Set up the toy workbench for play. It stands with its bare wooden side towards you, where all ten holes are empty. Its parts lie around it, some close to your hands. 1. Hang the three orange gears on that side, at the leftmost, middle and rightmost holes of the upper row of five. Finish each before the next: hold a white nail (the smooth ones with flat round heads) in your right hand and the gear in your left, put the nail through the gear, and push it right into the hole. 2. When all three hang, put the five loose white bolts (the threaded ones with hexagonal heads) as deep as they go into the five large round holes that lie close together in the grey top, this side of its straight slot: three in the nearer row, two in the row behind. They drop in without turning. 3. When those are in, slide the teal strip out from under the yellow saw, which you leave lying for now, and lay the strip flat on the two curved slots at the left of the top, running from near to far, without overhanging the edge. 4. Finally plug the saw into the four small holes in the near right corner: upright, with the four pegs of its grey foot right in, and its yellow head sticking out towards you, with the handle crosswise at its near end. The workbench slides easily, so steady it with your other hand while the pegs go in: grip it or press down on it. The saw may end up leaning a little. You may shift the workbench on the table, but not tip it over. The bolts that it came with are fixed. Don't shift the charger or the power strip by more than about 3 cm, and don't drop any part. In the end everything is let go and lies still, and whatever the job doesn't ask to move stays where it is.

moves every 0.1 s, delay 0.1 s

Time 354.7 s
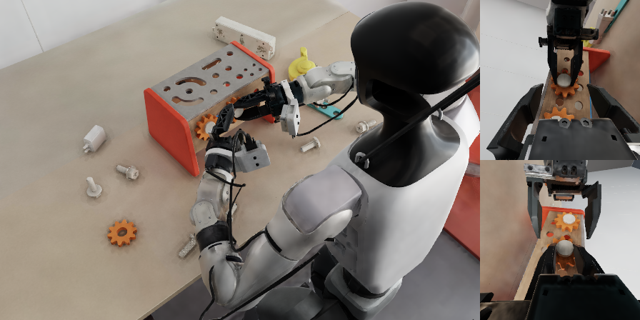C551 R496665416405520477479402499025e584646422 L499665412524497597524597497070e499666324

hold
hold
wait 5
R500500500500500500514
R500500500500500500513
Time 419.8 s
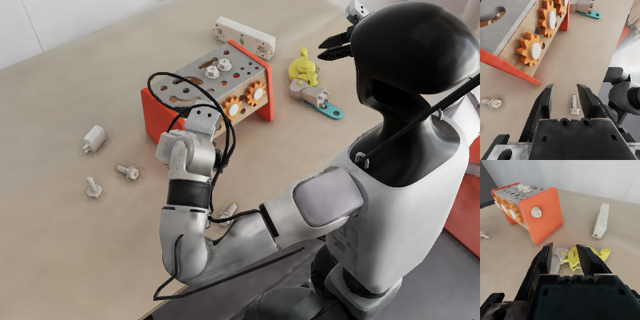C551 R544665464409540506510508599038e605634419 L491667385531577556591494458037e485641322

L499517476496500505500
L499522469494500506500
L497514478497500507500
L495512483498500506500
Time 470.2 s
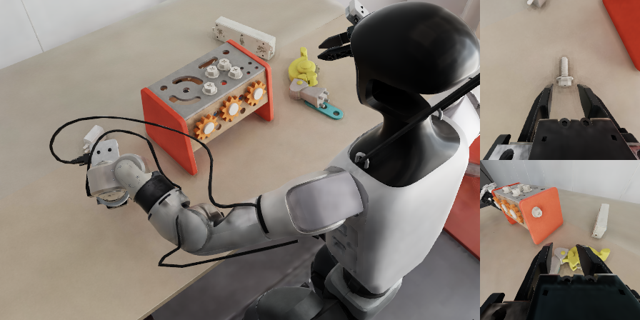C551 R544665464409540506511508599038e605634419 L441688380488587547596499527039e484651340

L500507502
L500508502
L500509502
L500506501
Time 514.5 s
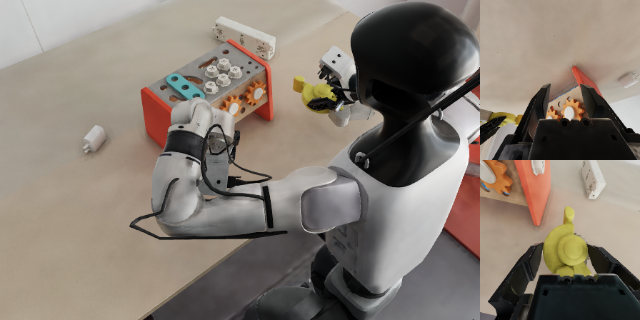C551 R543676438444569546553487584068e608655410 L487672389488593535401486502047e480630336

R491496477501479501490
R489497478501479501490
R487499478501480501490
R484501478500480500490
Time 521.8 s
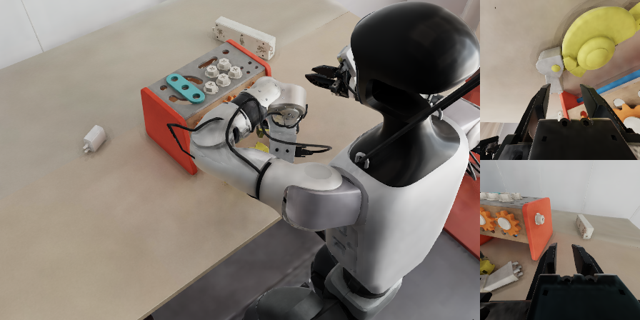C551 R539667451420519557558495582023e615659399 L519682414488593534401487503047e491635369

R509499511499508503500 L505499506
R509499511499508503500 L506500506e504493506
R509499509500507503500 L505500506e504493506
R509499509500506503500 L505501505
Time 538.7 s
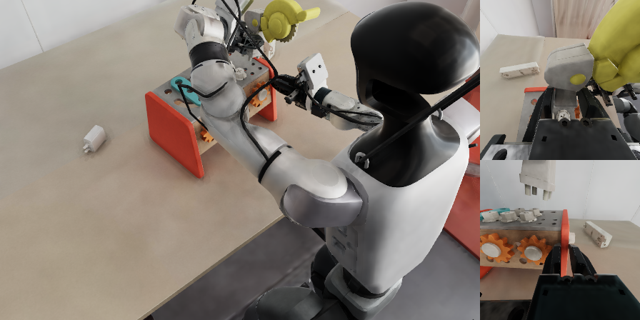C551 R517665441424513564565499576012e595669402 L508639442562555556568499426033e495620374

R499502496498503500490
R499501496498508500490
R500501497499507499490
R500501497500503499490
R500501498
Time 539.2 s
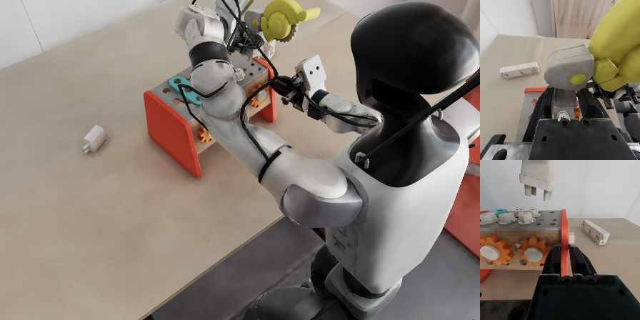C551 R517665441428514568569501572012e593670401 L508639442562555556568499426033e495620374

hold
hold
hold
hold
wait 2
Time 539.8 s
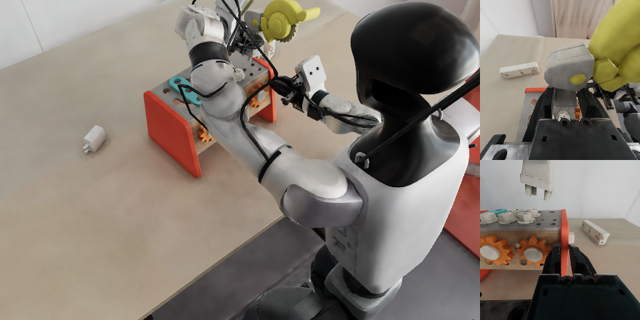C551 R517665441428514568569500572012e593670401 L508639442562555556568499426033e495620374

hold
L500502500
L500504500
L500506500
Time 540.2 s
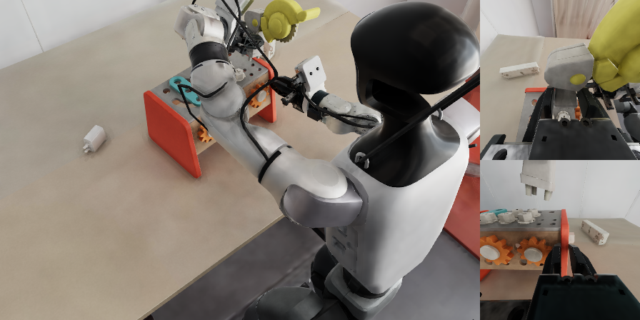C551 R517665440429514569569500572012e593670401 L509639442562555556567499426033e495620374

L500508501499499499490
L500507501
L500507500
L501508500
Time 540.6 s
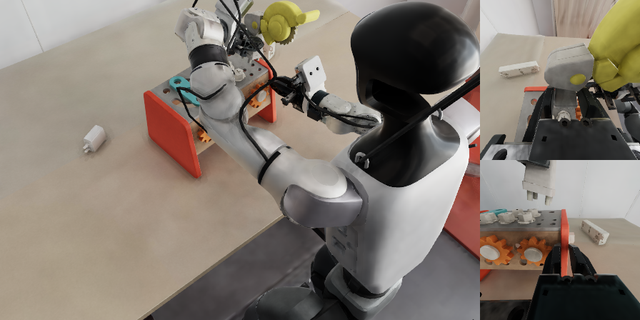C551 R517665440429514569569500572012e593670401 L509641442562555556568499427033e495621374

L500508500
L500507500500499500490
L500507500
L501507500
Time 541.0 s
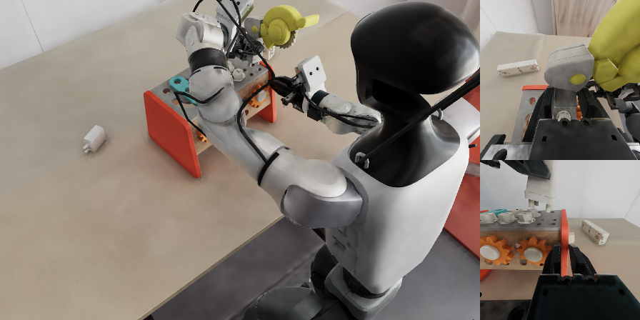C551 R517665440429514569569500572012e593670401 L508643442561555557568499427033e494622373

L501507501
L500507500
L500507501500499499490
L501505500
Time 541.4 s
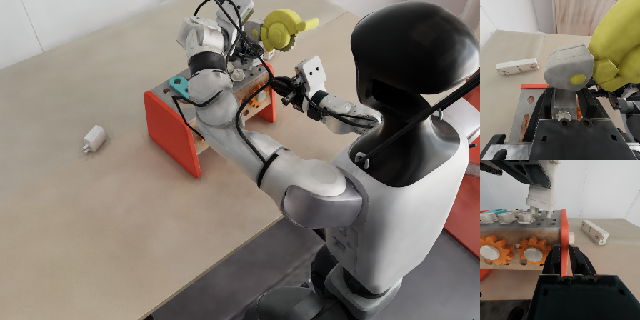C551 R517665440429514569569500572012e593670401 L508645442561555557569499427033e493623373

L501502501
hold
hold
hold
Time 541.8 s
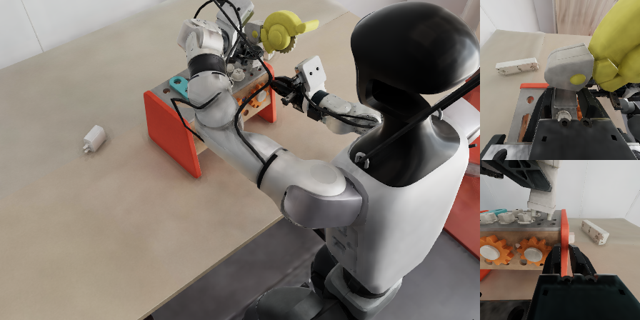C551 R517665440429514569569500572012e593670401 L509645442561555557569499428033e493624372

hold
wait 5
L500501500
L500502500
L500503500
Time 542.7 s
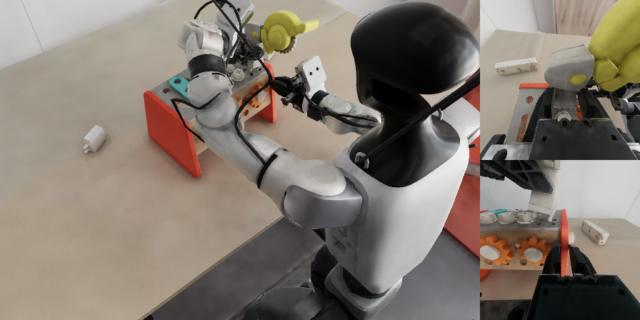C551 R517665440429514569569500572012e593670401 L509646442561555557569498428033e493624373

L500503500
L500502500
L500502500
L501502499
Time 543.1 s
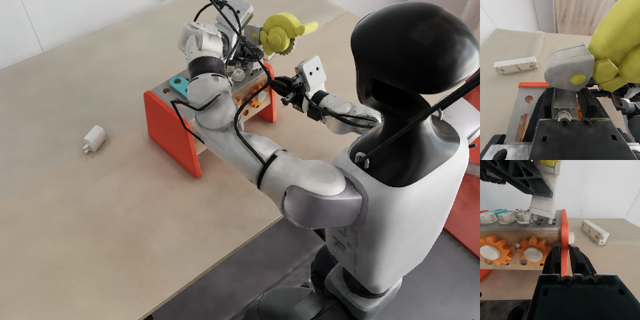C551 R517665440429514569569500572012e593670401 L509647442561555557569498428033e493625372

L502503499
L502502499
L501502498
L499502499
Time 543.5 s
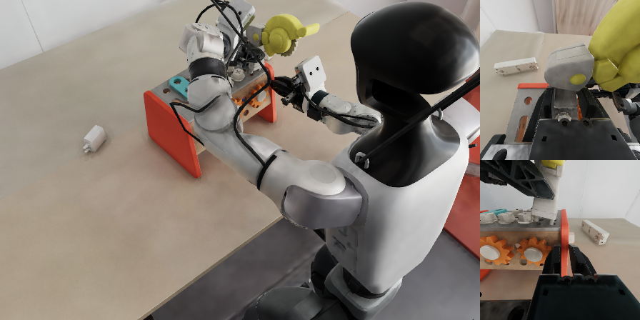C551 R517665440429514569569500572012e593670401 L509647442561554557569499427033e493625372

L498503500
L497503502
L497503503
L497503502
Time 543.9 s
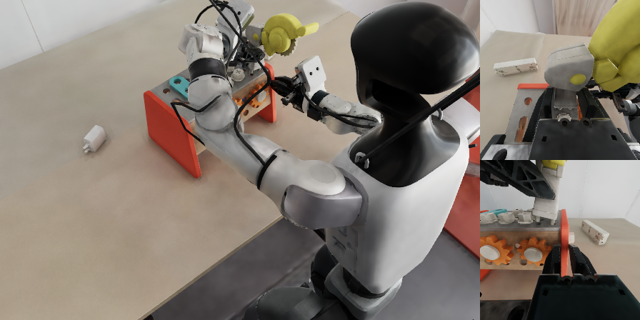C551 R517665440429514569569500572012e593670401 L509647443562553557569498427033e493625373

L498503500
L499501499
L500501499
L501502498
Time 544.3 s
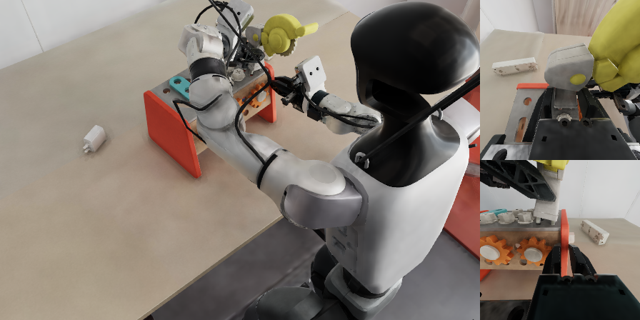C551 R517665440429514569569500572012e593670401 L509648443562554557569498427033e493626373

L501502498
L501502500
L500502501
L500502501
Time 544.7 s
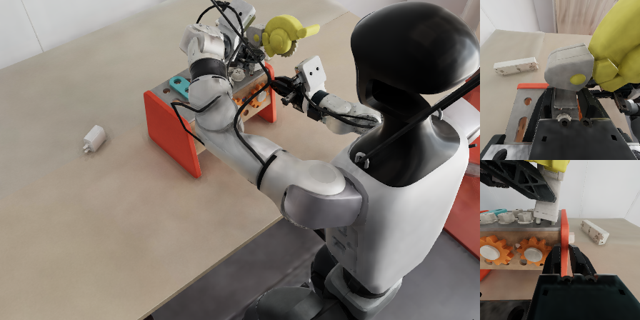C551 R517665440429514569569500572012e593670401 L509648443561554557569499428033e493626373

L500502500
L501502500
L501502500
L501502500
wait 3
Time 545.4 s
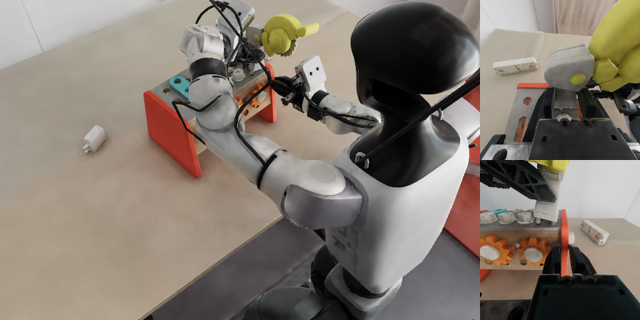C551 R517665440429514569569500572012e593670401 L509648443561554557569498428033e493626373

hold
hold
L500502499504500496490
L499503498508500491490
L498502498509500490490
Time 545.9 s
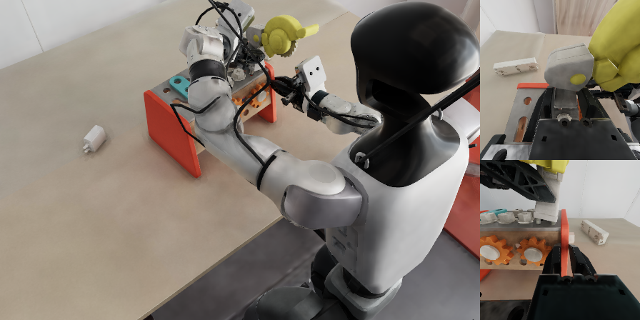C551 R517665441429514569570500572012e593670401 L509648443564549560569499427033e492627371

L498504498507499491490
L498505498506499492490
L497506497506499492490
L498509498503499494490
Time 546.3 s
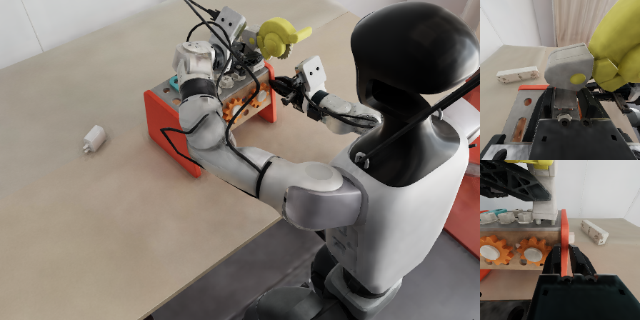C551 R517665441429514569570500572012e593670401 L508647442568535564568500427033e489632368

L499511499501499497490
L498511499
L499512500497499499490
L499512500496499499490
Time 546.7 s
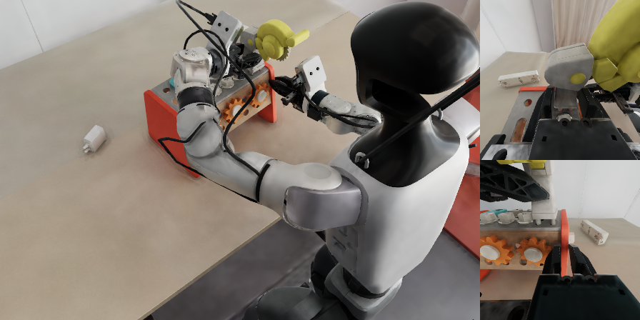C551 R517665441429514569570500572012e593670401 L508647441569531565568502427033e489634367

L498512499496498499490
L498512499496498500490
L498512500496498500490
L498511500496498499490
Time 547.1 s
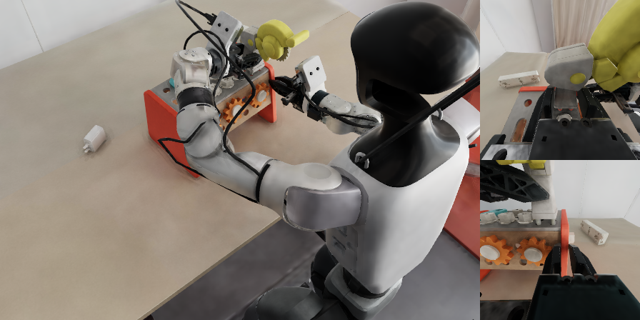C551 R517665441429514569570500572012e593670401 L508647441569531565568502427033e489634367

L498512500496498499490
L498512499496498500490
L498512500496498500490
L498512500496498499490
L498512500496498499490
L498512500496498499490
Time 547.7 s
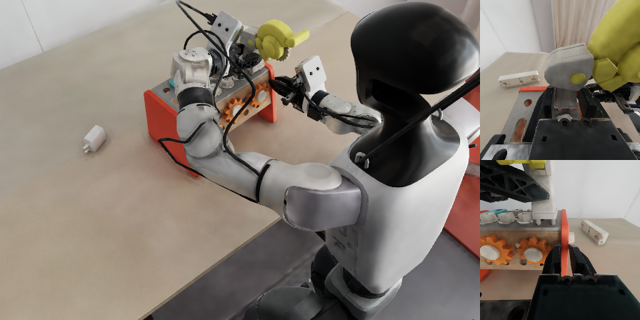C551 R517665441429514569570500572012e593670401 L508647441569531565568502427033e489634367

L498509499496499500490
L498506499497499500490
L498504499
L499501499499499500490
L499499499
L499496499500500500490
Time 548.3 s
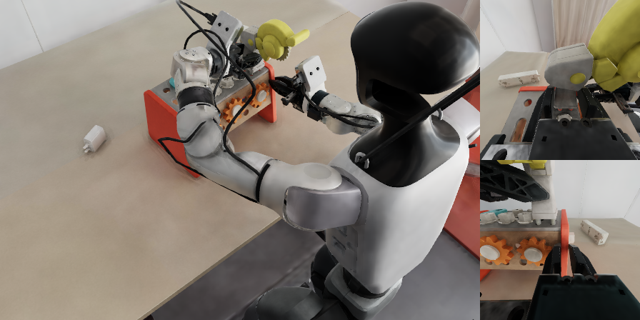C551 R517665441429514569570500572012e593670401 L508647441569532565568502427033e489633367

L500497500495500504490
L501497501489499508490
L500498502485497512490
L500500501483496513490
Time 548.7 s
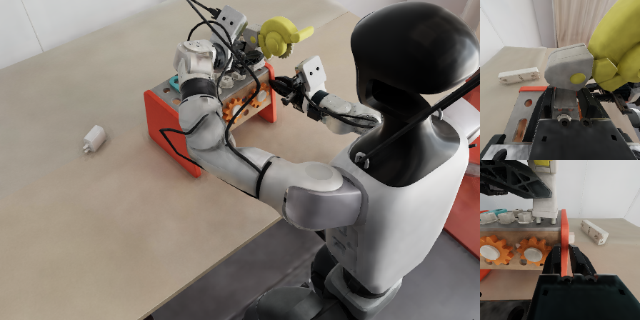C551 R517665441429514569570500572012e593670401 L509646442565543562569501427033e490630369

L498502500488496509490
L496502499494497503490
L495500498
L497497499
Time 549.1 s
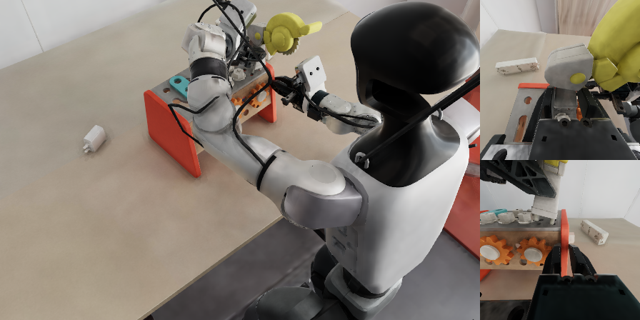C551 R517665441429514569570500572012e593670401 L510647443560554559571499429033e492625372

L497497499
L497498499
L497498499
L497497499
L497498499
L497498499
L497498499
L497498499
L497498499
L497498499
L497498499
L497497499500500499490
L496496499499501499490
L496496499
L497496500
L498495499
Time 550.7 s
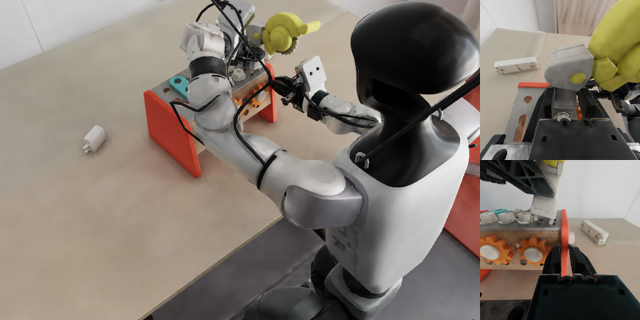C551 R517665441429514569570500572012e593670401 L509647442561555558570498429033e493625372

L498496499
L498496499
L498496500
L497496500
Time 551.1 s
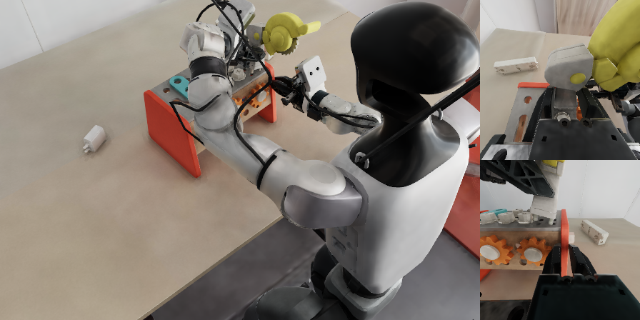C551 R517665441429514569570500572012e593670401 L509647442561555558570498428033e493625372

L497496500
L498495500
L499495499
L499495499
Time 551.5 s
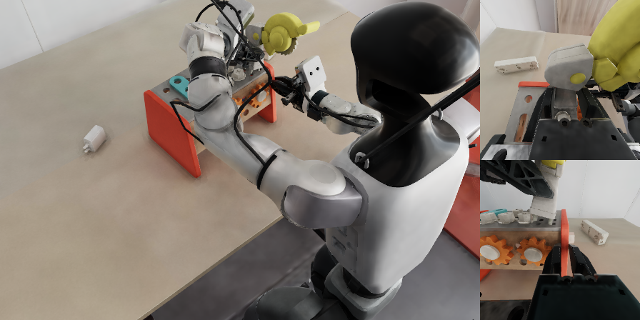C551 R517665441429514569570500572012e593670401 L509647442560555558570498429033e493625372

L499495499
L498495500
L498495500
L498496500
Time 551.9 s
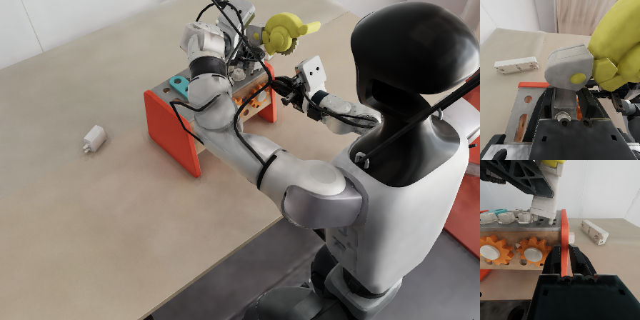C551 R517665441429514569570500572012e593670401 L509647442560555558570498429033e493625372

L499495499
L499495499
L499495499
L498496500
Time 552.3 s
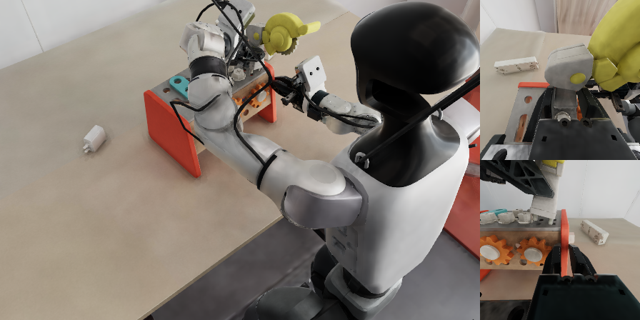C551 R517665441429514569570500572012e593670401 L509647442560555558570498429033e493625372

L498496500
L498497500
L499498499
L500499500
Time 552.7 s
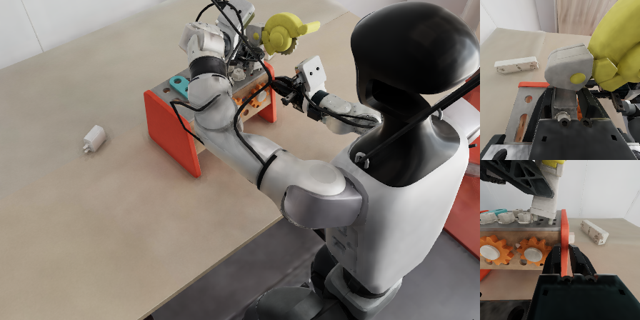C551 R517665441429514569570500572012e593670401 L509647442560555558570498429033e493625372

L501499499
L501500499
L502500498
L500501498
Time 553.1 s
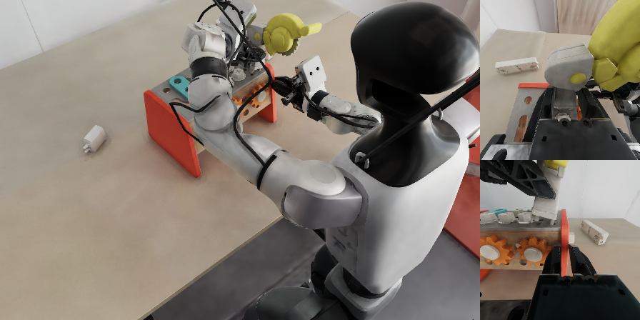C551 R517665441429514569570500572012e593670401 L510647443560555558570500429033e492625372

L500501497
L499501498
L498501499
L497501501
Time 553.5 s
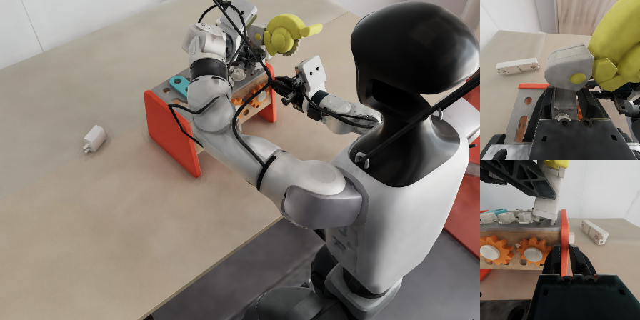C551 R517665441429514569570500572012e593670401 L510647443560554559570500429033e492625372

L497502502
L497501501
L497499500
L499499499
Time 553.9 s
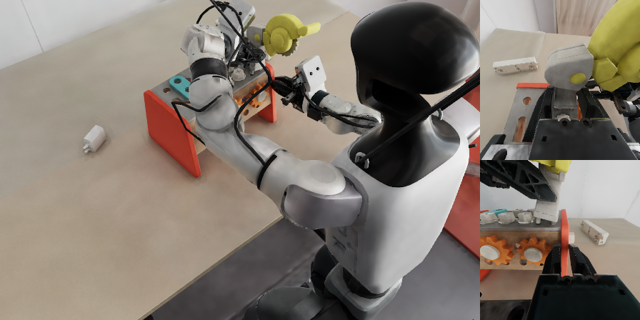C551 R517665441429514569570500572012e593670401 L510648443561554558570498428033e493626373

L501499498
L502500498
L502500498
L501500499
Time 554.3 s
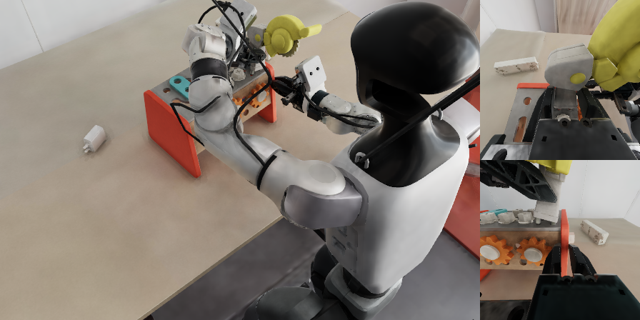C551 R517665441429514569570500572012e593670401 L510648443560555558570500428033e493626372

L501500500
hold
hold
hold
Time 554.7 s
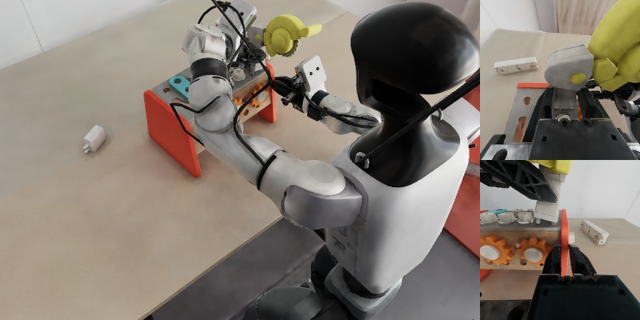C551 R517665441429514569570500572012e593670401 L510648443560555558570499428033e493626372

hold
L500501499502500497490
L499501499505500494490
L499502498508500492490
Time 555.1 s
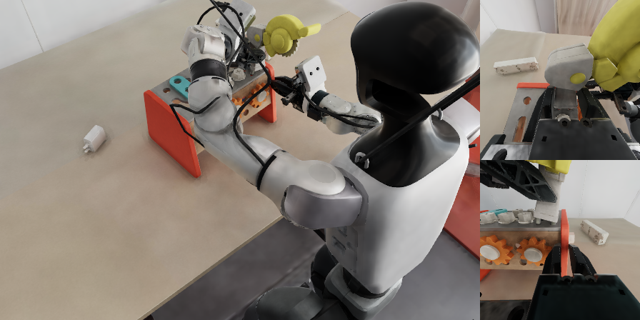C551 R517665441429514569570500572012e593670401 L509648443562551559570498429033e492627371

L498502498508500492490
L498502498508500493490
L498502498507500493490
L498501498507501494490
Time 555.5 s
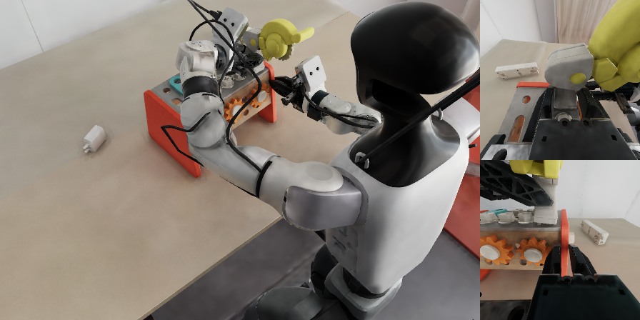C551 R517665441429514569570500572012e593670401 L508650442566540564570498429033e489632368

L498499497506501494490
L499501498504500496490
L499502499503500497490
L500502499
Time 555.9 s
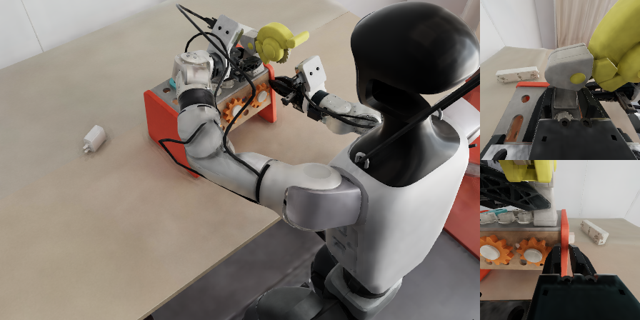C551 R517665441429514569570500572012e593670401 L508650442568533566570499428033e489635367

L500502499
hold
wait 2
L500502499
hold
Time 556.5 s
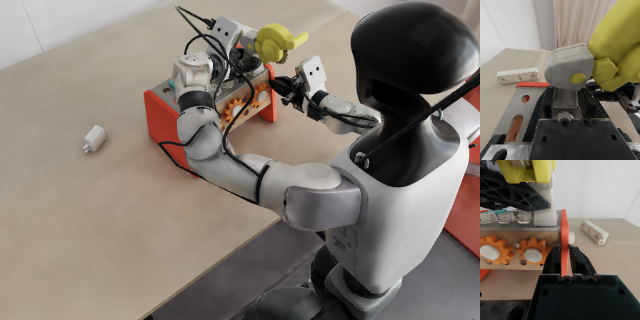C551 R517665441429514569570500572012e593670401 L508650441568531566570499428033e489636366

hold
hold
hold
R500500500500500500509
hold
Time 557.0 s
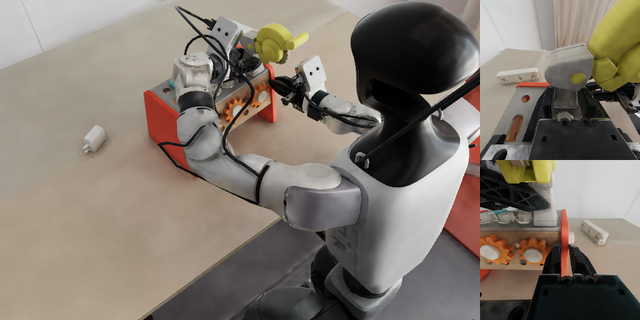C551 R517665441429514569570500572012e593670401 L508650441568531566570499428033e488636366

hold
hold
hold
R500500500500500500514
R500500500500500500508
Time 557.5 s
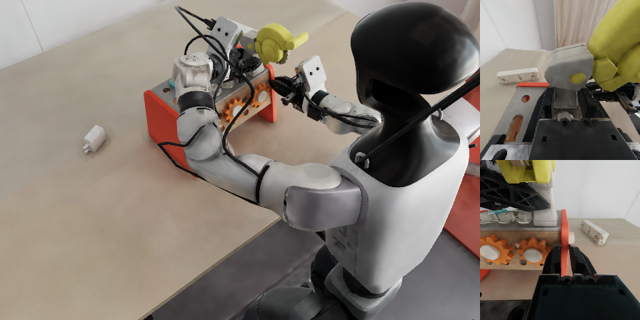C551 R517665440428514568569500573016e593670401 L508650441568531566570499428033e488636366

R501499502
R502497503
R502497502
R502497503
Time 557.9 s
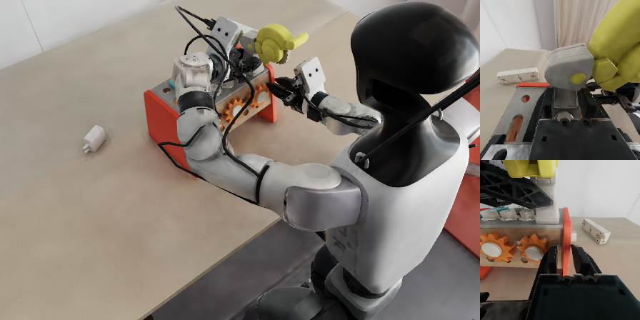C551 R516666440428515568568500573020e594670400 L508650441568531566570499428033e488636366

R505497500
R508496497
R512497492 L500501500499500500504
R515498490
R513501486502496502500 L500500500499500501514
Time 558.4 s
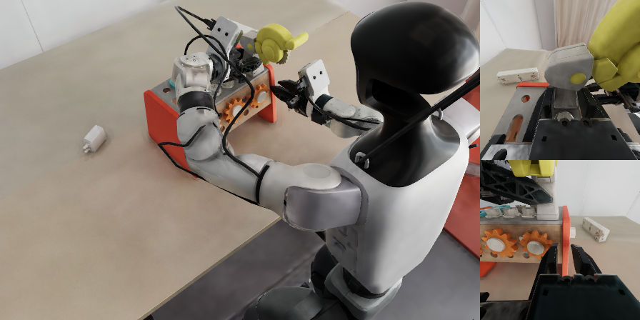C551 R520667437428516567568501573020e597670399 L508650441568531566570499428033e488636366

R510501485504491504500
R504501484505486506500 L500497501501500500506
R500500485505483507500 L499491502
R498501487505482507500 L496490499
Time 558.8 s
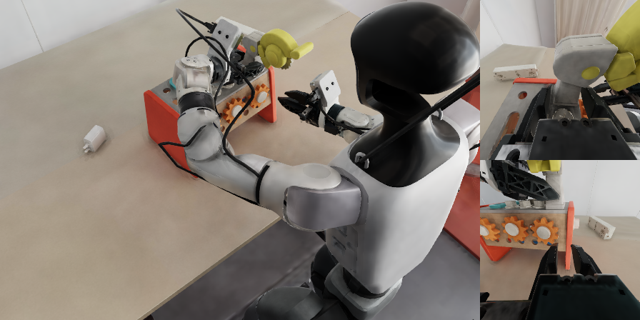C551 R522669431418511556557502582020e604669396 L508652441568534565570497429044e488636366

R499502487505481507500 L492488495
R499503487505481507500 L485483488503500500504
R500504487505482506500 L480479484503499500500
R500502492504489504500 L481472478504500500500
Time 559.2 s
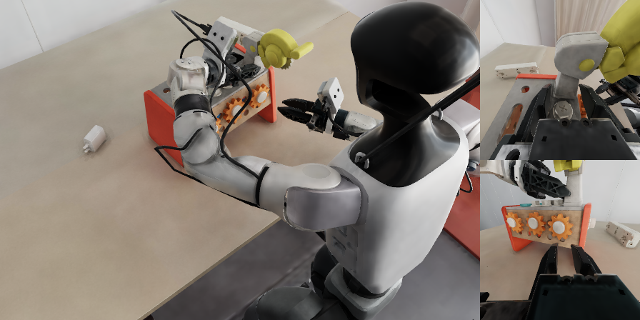C551 R521671426406503535535502594020e608667395 L504650437567535565570497429046e486635362

R501500498502495502500 L484468473504500500500
R502499501 L487467472504501500500
R502499502 L492469476504501499500
R502498503 L495473481504501499500
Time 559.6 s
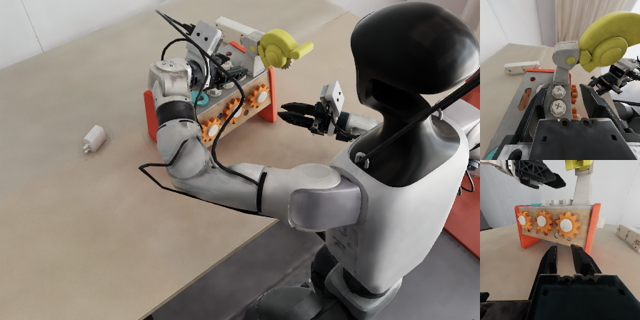C551 R520671424405501530530501595020e608667396 L498644428567535565570497429046e482632355

R502499503 L495476484504501499500
R502499503 L496478487504501499500
R502498503 L496480490504500500500
R502499503 L496482492504500500500
